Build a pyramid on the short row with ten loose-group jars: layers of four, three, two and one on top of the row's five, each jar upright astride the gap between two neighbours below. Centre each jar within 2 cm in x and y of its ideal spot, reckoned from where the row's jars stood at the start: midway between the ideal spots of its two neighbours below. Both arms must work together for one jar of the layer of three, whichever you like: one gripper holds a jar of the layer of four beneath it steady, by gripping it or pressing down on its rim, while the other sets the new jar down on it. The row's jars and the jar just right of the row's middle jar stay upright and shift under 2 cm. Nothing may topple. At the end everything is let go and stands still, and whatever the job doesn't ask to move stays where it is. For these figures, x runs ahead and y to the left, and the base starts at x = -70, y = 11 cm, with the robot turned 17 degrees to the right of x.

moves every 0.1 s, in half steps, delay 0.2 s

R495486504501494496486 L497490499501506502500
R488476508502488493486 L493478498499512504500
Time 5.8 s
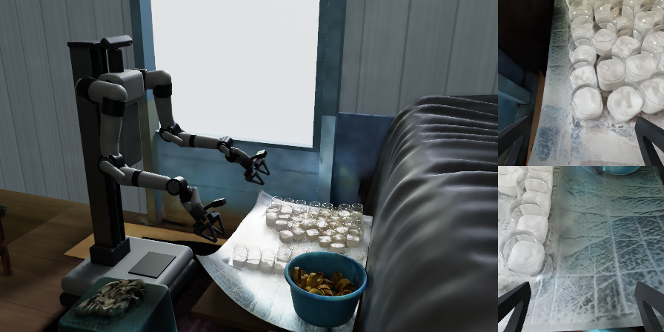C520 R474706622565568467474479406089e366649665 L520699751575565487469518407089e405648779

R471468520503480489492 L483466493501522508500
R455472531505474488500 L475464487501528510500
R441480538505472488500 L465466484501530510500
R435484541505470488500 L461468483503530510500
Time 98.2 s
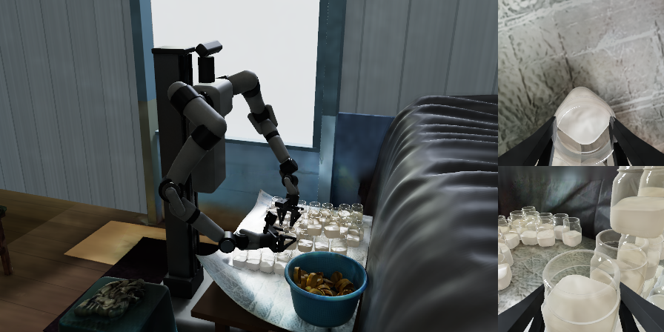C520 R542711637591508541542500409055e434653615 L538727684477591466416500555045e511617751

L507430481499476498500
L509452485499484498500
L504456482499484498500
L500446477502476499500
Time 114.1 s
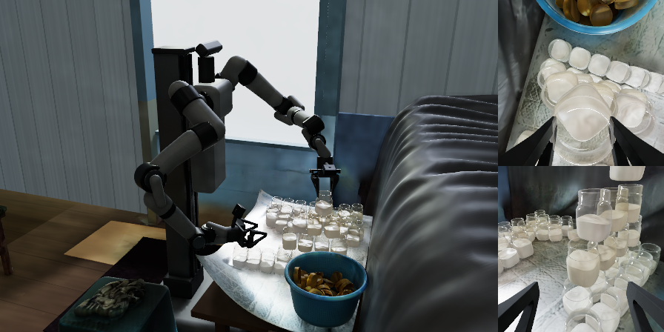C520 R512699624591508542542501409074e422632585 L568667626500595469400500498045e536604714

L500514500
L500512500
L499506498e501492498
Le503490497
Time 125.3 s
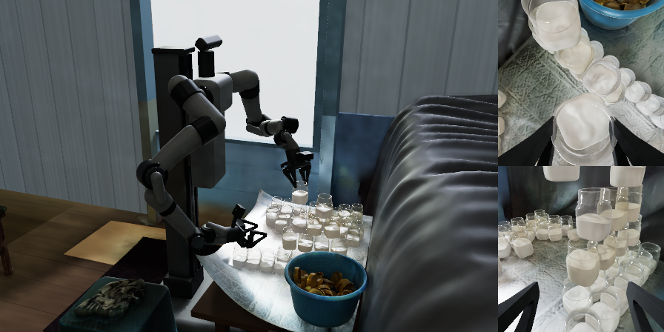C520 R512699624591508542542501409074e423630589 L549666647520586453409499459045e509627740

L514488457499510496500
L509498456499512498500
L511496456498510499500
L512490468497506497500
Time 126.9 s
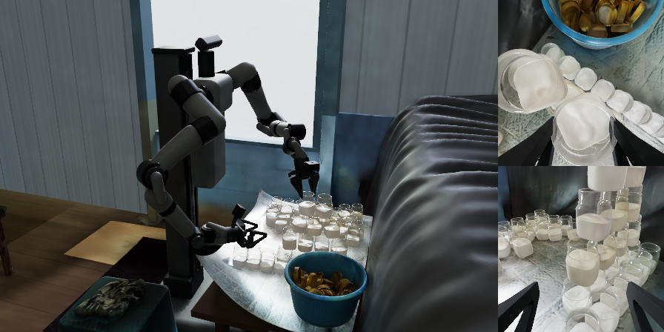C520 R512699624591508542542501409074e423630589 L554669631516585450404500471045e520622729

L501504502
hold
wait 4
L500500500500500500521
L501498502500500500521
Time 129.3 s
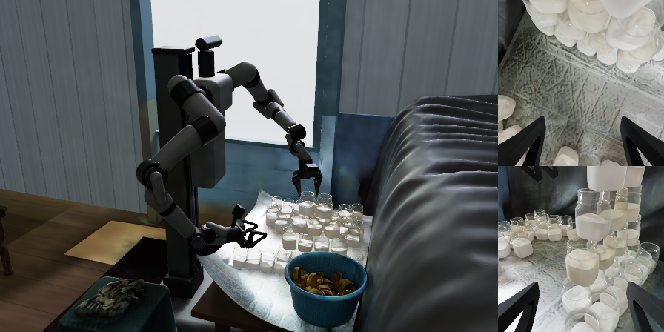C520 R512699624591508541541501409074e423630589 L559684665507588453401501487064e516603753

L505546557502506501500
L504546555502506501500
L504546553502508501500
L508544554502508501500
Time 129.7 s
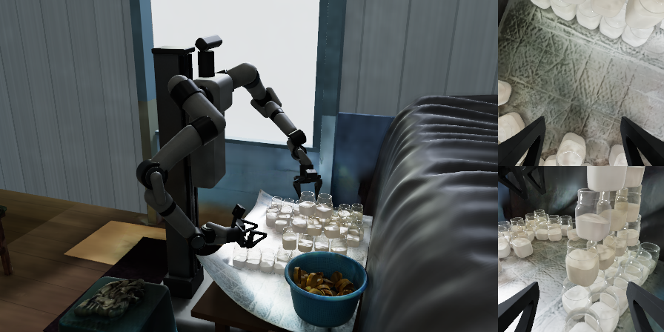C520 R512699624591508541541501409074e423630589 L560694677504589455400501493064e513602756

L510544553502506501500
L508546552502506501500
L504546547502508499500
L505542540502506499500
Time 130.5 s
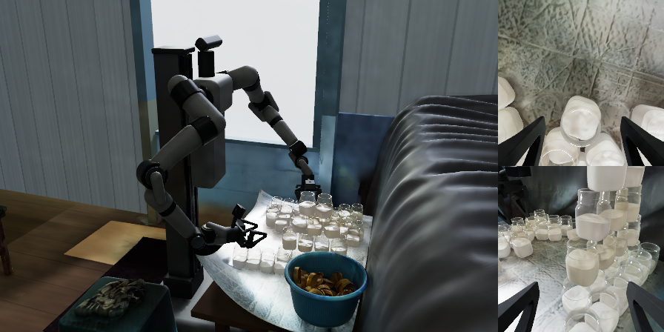C520 R512699624591508541541501409074e423630589 L564712698499591459400501503064e511606756

L501514502
L505512503500502500500
L500510500
L499510498498502499500
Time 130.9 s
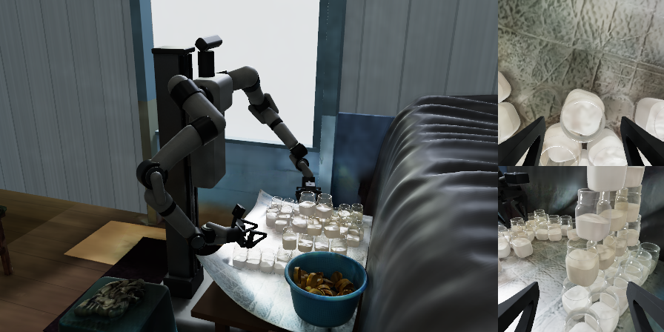C520 R512699624591508541541501409074e423630589 L564716701498592460400500504064e511608756

L502510499
L502510501498502501500
L501506498
L502500493
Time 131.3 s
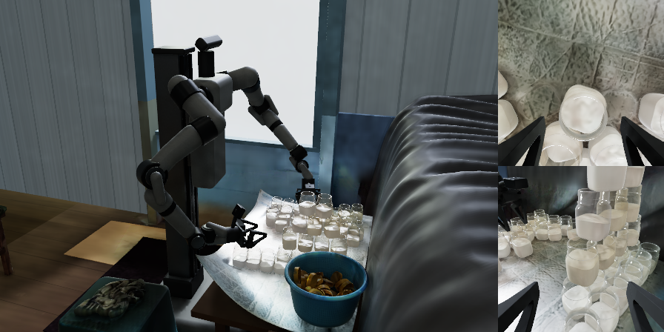C520 R512699624591508541541501409074e423630589 L564718703498592460400500505064e511609755

L500498492
L500498492
L500498494
L500498494
L501498496
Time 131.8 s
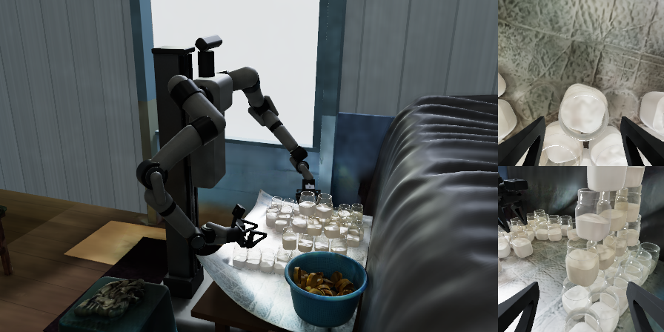C520 R512699624591508541541501409074e423630589 L564719703498592460400500506064e511610754

hold
hold
hold
hold
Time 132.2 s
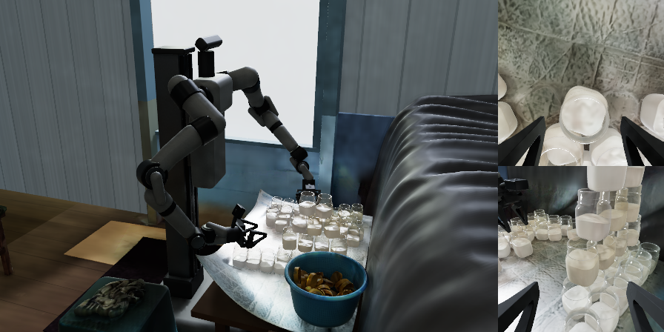C520 R512699624591508541541501409074e423630589 L564719703498591459400500506064e511611754

L498508501500500500505
L496518499500500500505
L494524502
L494524502
L500518500
L502512499
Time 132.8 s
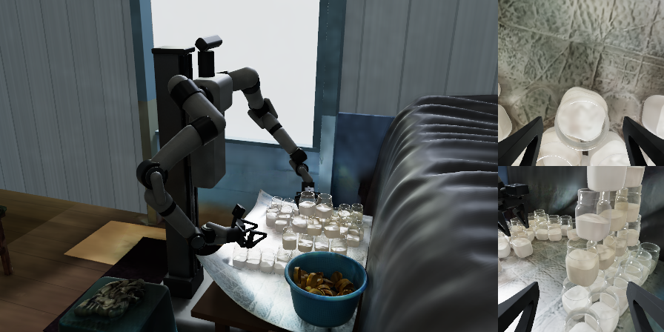C520 R512699624591508541541501409074e423630589 L564723702497591459400500506068e510613753

L500510500
L501512502
L499516502
L498512501
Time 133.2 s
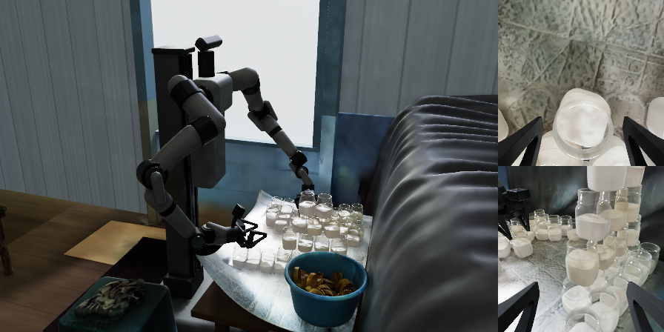C520 R512699624591508541541501409074e423630589 L564725702498591459400500506068e510615751

L498506499
hold
hold
hold
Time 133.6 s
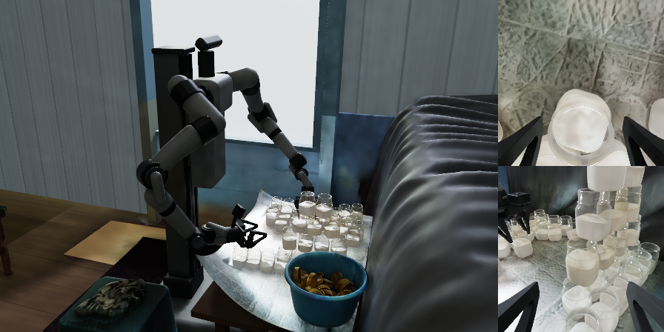C520 R512699624591508541541501409074e423630589 L564727702498591459400500506068e510617750

hold
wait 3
L502498499500500500495
L502498499500500500495
L500498500500500500490
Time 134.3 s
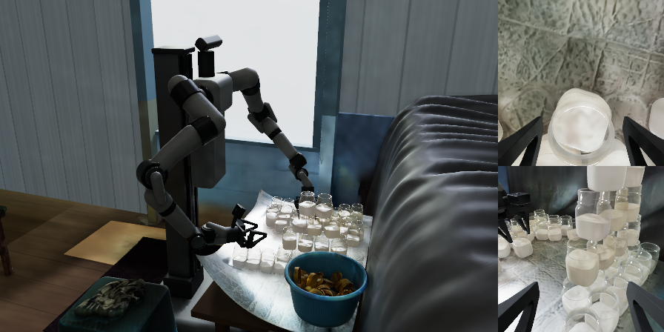C520 R512699624591508541541501409074e423630589 L564727702498591459400500506067e510617750

L500498500500500500490
L502498499500500500490
L500498500500500500490
L500498500500500500490
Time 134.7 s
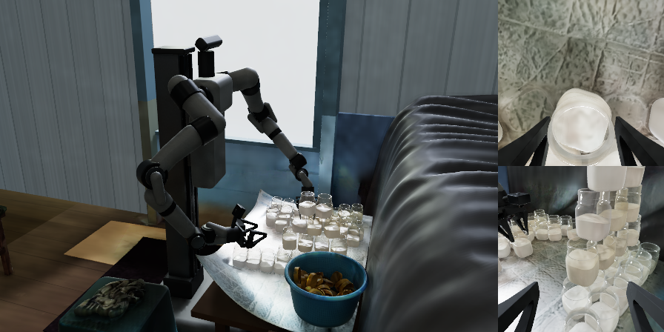C520 R512699624591508541541501409074e423630589 L564727702497591459400500506053e510617750

L500498500500500500490
L500498500500500500490
L500498500500500500495
L500500500500500500495
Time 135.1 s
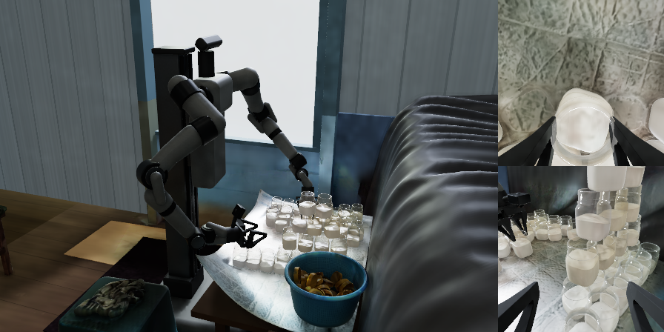C520 R512699624591508541541501409074e423630589 L564727702497591459400500506045e510617750

L499480498500500500495
L501460496500500500505
L504434484
L510420477
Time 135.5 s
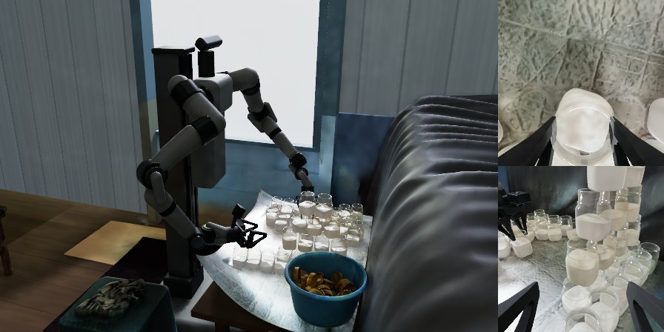C520 R512699624591508541541501409074e423630589 L563726702497591459400499506045e510615751

L514404461
L513400455
L511400449
L511402447
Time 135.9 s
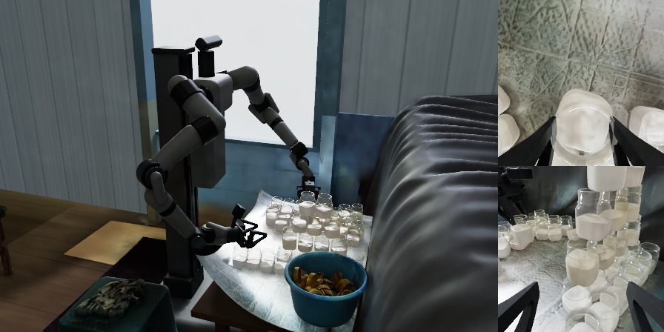C520 R512699624591508541541501409074e423630589 L563710695496591459400498506045e511606756

L510404444
L507404440
L506404438
L504406437
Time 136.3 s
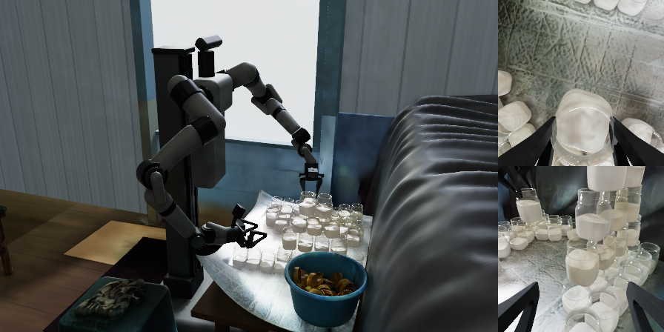C520 R512699624591508541541501409074e423630589 L564691684497591459400499506045e514598757

L503408435
L499408426
L498410422
L499410419
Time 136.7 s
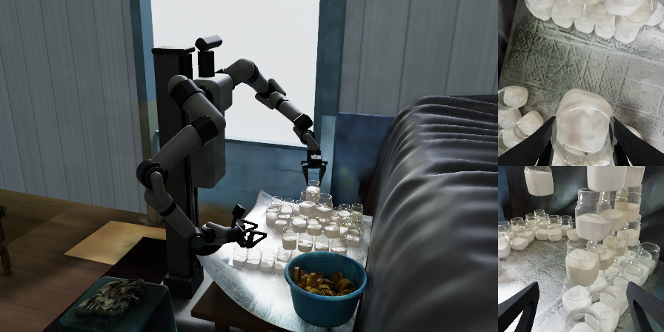C520 R512699624591508541541501409074e423630589 L565674672498592460400500505045e518593755

L498412416
L496414414
L497416410
L496418406
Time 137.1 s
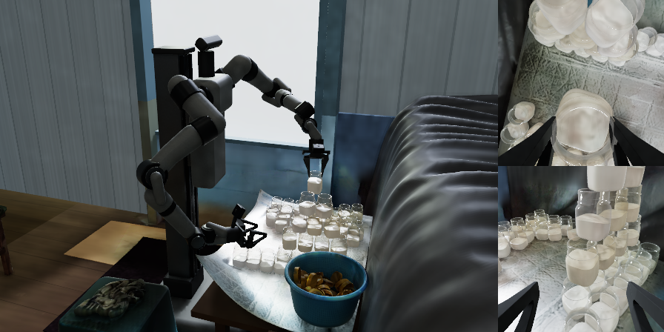C520 R512699624591508541541501409074e423630589 L564658657497592461400499505045e525592747

L493440411
L494462423
L493476434
L495482458
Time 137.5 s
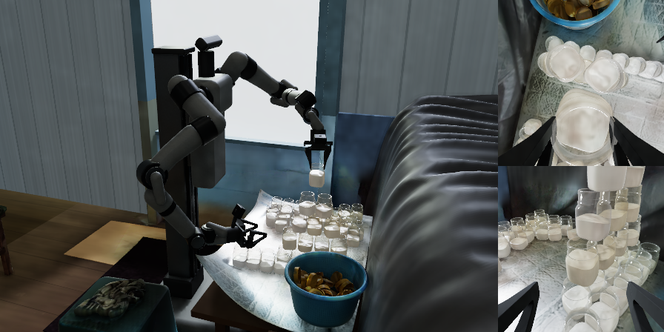C520 R512699624591508541541501409074e423630589 L562645640497591460400499506045e532592735

L495500466
L497516472
L492520471
L494510477
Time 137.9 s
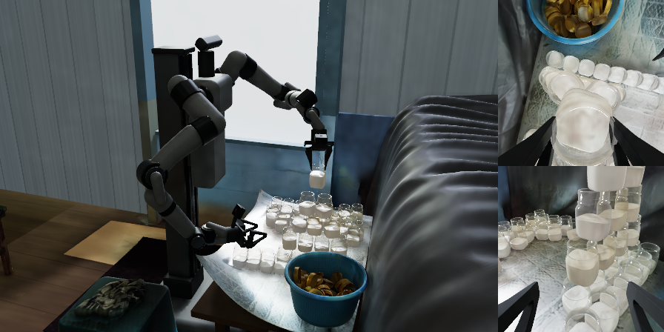C520 R512699624591508541541501409074e423630589 L562644631497591459400499506045e535594727

L498516492
L502520499e501494498
L502516501e502490499
L500510500
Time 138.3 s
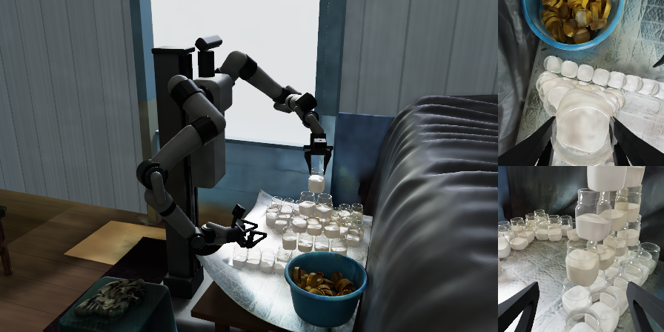C520 R512699624591508541541501409074e423630589 L561647628497591459400500506045e535596724

L506504498
L506508498
L504512499
L504512501
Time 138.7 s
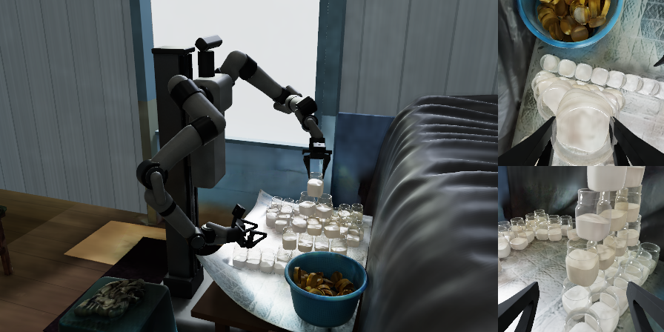C520 R512699624591508541541501409074e423630589 L560650628496591459400499507045e535596724

L502508499
L502506499
L504502501
L502502501
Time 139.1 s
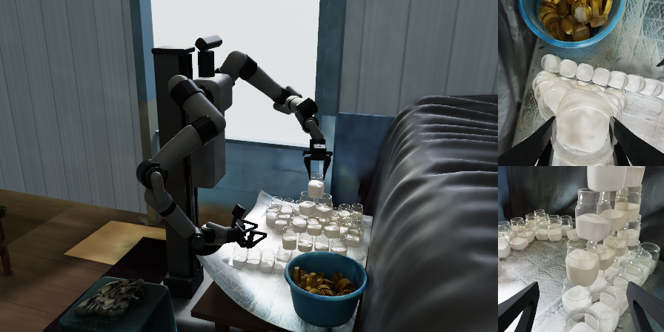C520 R512699624591508541541501409074e423630589 L560651628496591459400499506045e535596724

hold
hold
hold
hold
hold
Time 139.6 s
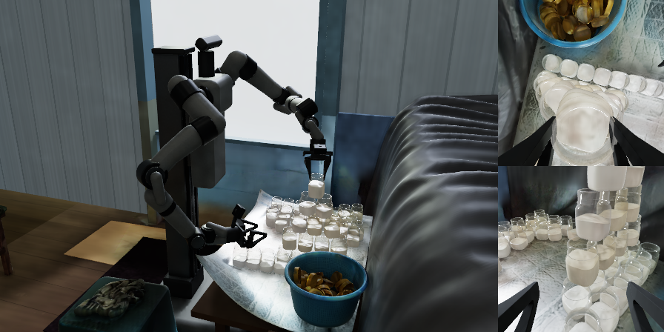C520 R512699624591508541541501409074e423630589 L561651628497591459400500506045e535596724

L501500502500500500527
L501498502502500499527
L498478501500500500517
L501458502
L501452529
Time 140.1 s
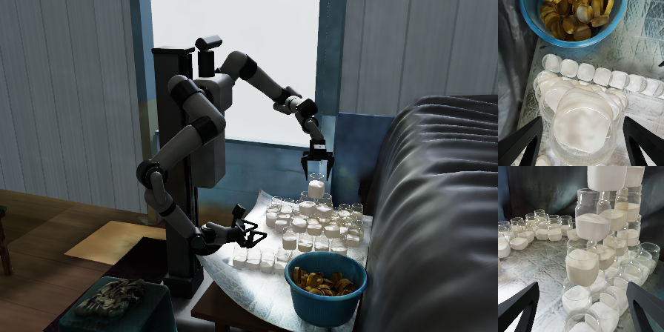C520 R512699624591508541542501409074e423630589 L560651628497591460400500506069e535596724

L508452554
L508472552e492456546
L505482550e490458546
L505480550
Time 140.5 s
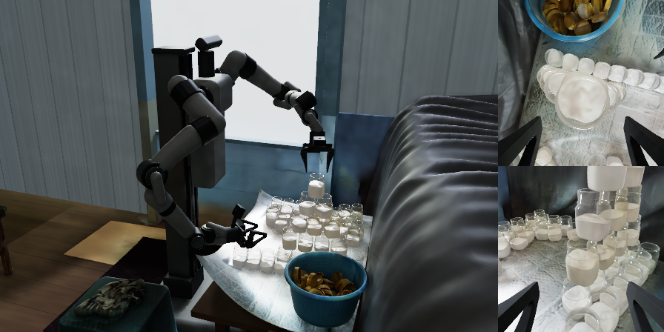C520 R512699624591508541541501409074e423630589 L561645634497591460400500505070e534592729

L504484555
L502486545
L498486525
L499488519
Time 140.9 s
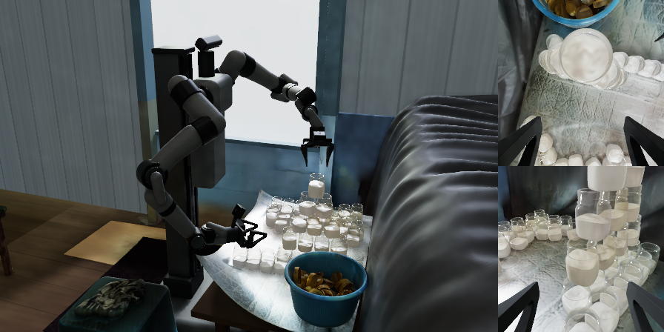C520 R512699624591508541542501409074e423630589 L562644644498592460400500505070e532586738

L496488518
L496488518
L498488515
L497488511
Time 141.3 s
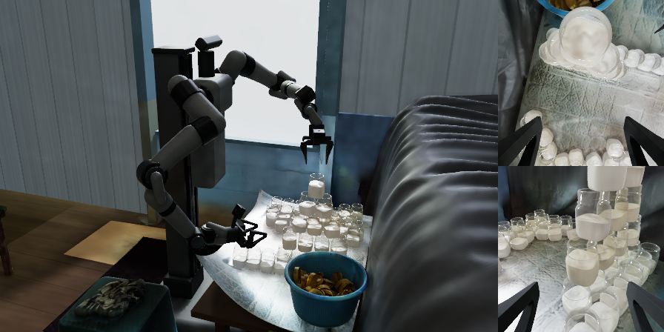C520 R512699624591508541542501409074e423630589 L562643649498592460400500505070e529584742

L497488511
L497490513
L496490509
L496490501
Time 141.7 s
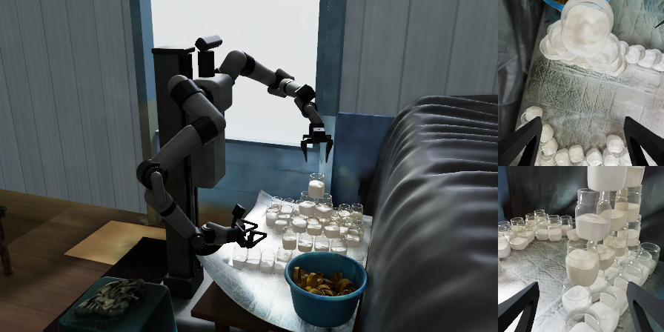C520 R512699624591508541542501409074e423630589 L563642652498592460400501505070e528582745

L495490497
L495490495
L495490495
L495490495
L497492497
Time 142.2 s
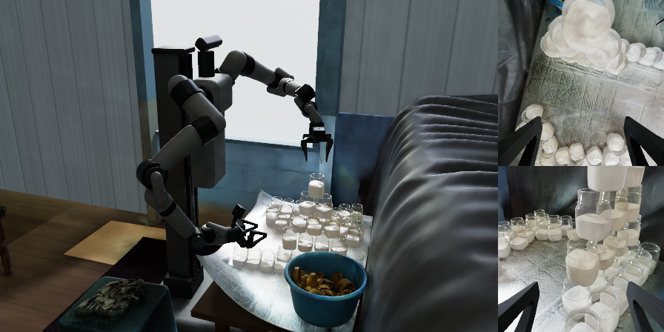C520 R512699624591508541542501409074e423630589 L563642653498592460400500505070e527581746

L499494498
hold
hold
hold
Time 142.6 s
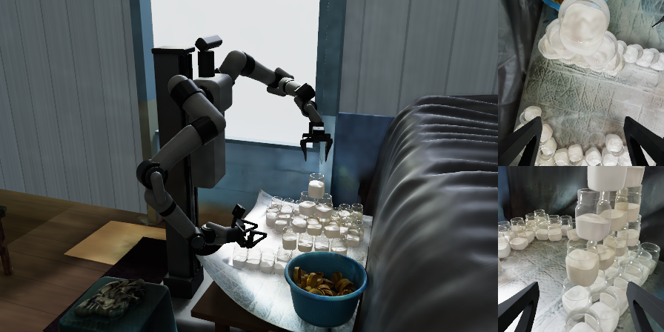C520 R512699624591508541542501409074e423630589 L562642653497591460400500506070e527581746

hold
hold
hold
hold
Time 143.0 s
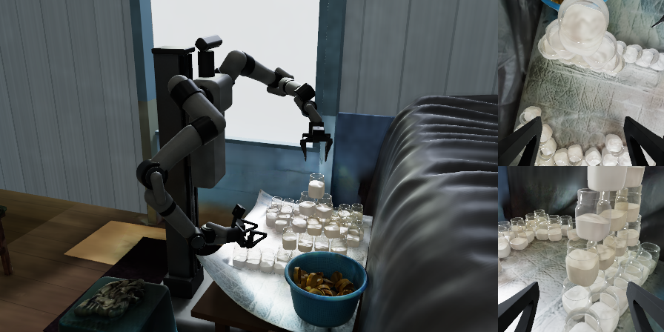C520 R512699624591508541542501409074e423630589 L562642653497591460400500506070e527581746

hold
hold
hold
hold
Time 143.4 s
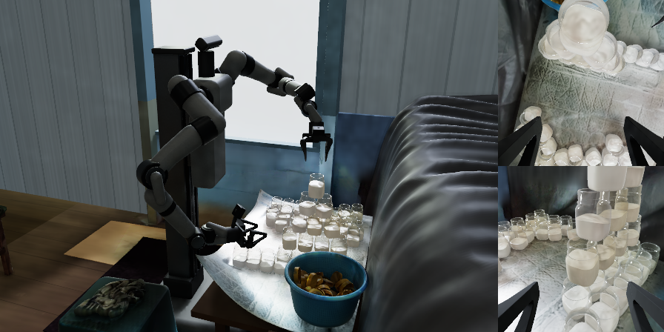C520 R512699624591508541542501409074e423630589 L562642653497591460400500506070e527581746

hold
hold
hold
hold
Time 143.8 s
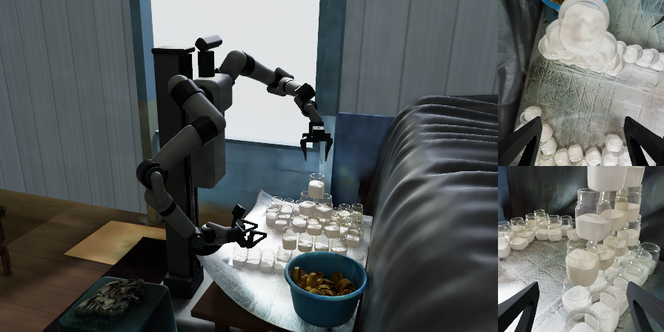C520 R512699624591508541542501409074e423630589 L562642653497591460400500506070e527581746

done
